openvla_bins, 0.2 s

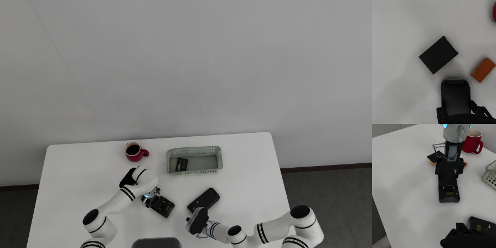R 12 412 1126, -49 12 86, 53 -74 41, 0. L -151 347 1221, 1 48 88, 52 -75 41, 59. Camera 1275, 0 -49 -87

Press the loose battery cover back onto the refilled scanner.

128 128 128 128 128 128 0 129 130 129 128 128 128 190
